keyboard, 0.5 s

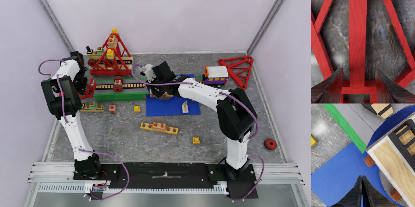R -39 742 484, -55 71 44, 63 0 78, 0. L -456 819 554, -50 87 0, 0 -1 100, 33. Camera 850, -3 87 49, 100 3 0

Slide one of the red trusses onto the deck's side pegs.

L> x1
